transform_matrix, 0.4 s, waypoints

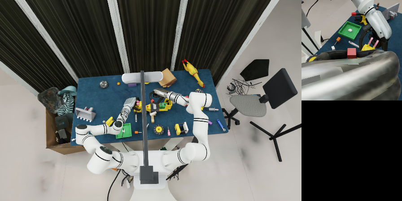R 418 -37 216, -40 72 -57, 86 51 5, 15, tips -5 93 117, -20 109 146, -18 82 83, -33 77 73, -53 77 67. L 440 59 100, 2 -69 -72, 100 2 1, 45, tips -4 87 142, 13 128 162, 19 77 104, 39 77 99, 54 76 80. Camera -154 7 1356, 45 -3 -89, -6 -100 0
right matrix: -0.326 0.857 -0.399 0.418 0.473 0.513 0.717 -0.037 0.819 0.045 -0.572 0.216; gripper: 0.015; thumb: -0.005 0.093 0.117; index: -0.020 0.109 0.146; middle: -0.018 0.082 0.083; ring: -0.033 0.077 0.073; little: -0.053 0.077 0.067
left matrix: -0.012 1.000 0.018 0.440 0.721 0.021 -0.692 0.059 -0.692 0.005 -0.721 0.100; gripper: 0.045; thumb: -0.004 0.087 0.142; index: 0.013 0.128 0.162; middle: 0.019 0.077 0.104; ring: 0.039 0.077 0.099; little: 0.054 0.076 0.080

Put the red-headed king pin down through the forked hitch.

right matrix: -0.272 0.869 -0.413 0.434 0.422 0.493 0.760 -0.011 0.865 0.032 -0.501 0.182; gripper: 0.000
left matrix: -0.011 1.000 0.018 0.440 0.721 0.020 -0.693 0.058 -0.693 0.005 -0.721 0.100; gripper: 0.000; index: 0.013 0.127 0.162
